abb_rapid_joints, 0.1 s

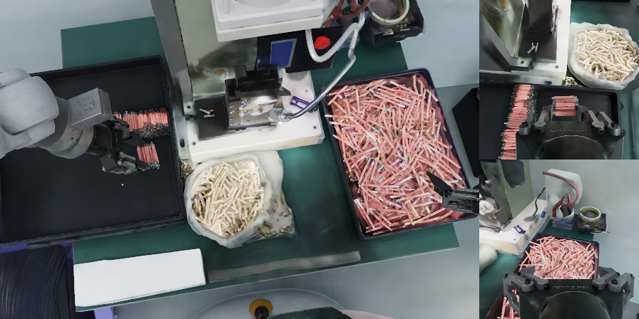R joints -120 72 70 135 19 -31 -38, 303 -332 169, 78 24 -57, 29 -96 0, 102. L joints 127 44 -51 -103 -65 7 31, 412 185 111, 2 -42 -91, -100 -7 1, 40. Camera 100 65 1012, 29 -5 -95, -16 -99 0
T_ROB_R: MoveAbsJ [-120.3,72.4,70.2,134.7,19.5,-31.2,-38.3], vmax, fine, tool0;
T_ROB_R: g_MoveTo 101.8;
T_ROB_L: MoveAbsJ [126.9,43.7,-50.6,-102.9,-64.8,7.5,31.3], vmax, fine, tool0;
T_ROB_L: g_MoveTo 40.2;

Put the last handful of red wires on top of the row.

T_ROB_L: MoveAbsJ [126.8,43.1,-49.8,-98.9,-63.2,4.6,34.7], vmax, fine, tool0;
T_ROB_L: g_MoveTo 25.6;
